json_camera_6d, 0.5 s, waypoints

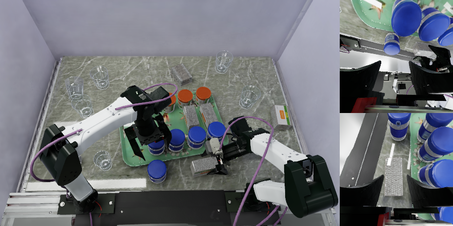R 141 198 942, -85 41 33, -22 -84 50, 72. L -54 132 856, 9 59 80, 90 -40 19, 85. Camera 962, 2 -51 -86
{"right": {"position": [0.141, 0.198, 0.942], "rotation": [-0.483, -0.348, -0.804, -0.218, -0.841, 0.495], "gripper": 0.072}, "left": {"position": [-0.054, 0.132, 0.856], "rotation": [-0.432, -0.699, 0.570, 0.897, -0.399, 0.190], "gripper": 0.085}}

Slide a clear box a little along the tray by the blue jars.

{"right": {"position": [0.141, 0.198, 0.943], "rotation": [-0.487, -0.349, -0.801, -0.217, -0.840, 0.498], "gripper": 0.067}, "left": {"position": [-0.048, 0.168, 0.865], "rotation": [-0.282, -0.801, 0.528, 0.959, -0.241, 0.147], "gripper": 0.085}}
